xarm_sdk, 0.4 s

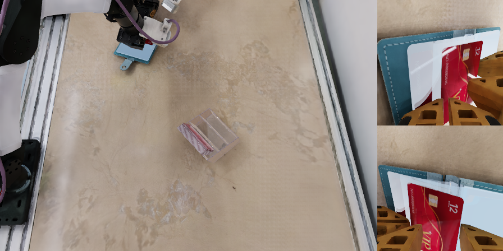R 271 107 27, 13 35 -93, -27 -89 -38, 30. L 271 158 22, -20 -66 -72, -21 -69 69, 0. Camera 382 -537 753, 2 44 -90, 100 -3 1
right.set_servo_cartesian([270.7, 106.9, 26.6, -157.9, -1.2, -17.7])
right.set_gripper_position(277)
left.set_servo_cartesian([271.4, 158.5, 21.7, 136.2, -0.2, -16.9])
left.set_gripper_position(0)

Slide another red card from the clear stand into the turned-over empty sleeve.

right.set_servo_cartesian([269.5, 109.9, 26.4, -156.9, -1.0, -17.7])
right.set_gripper_position(169)
left.set_servo_cartesian([271.5, 162.0, 21.0, 137.7, 0.2, -17.4])
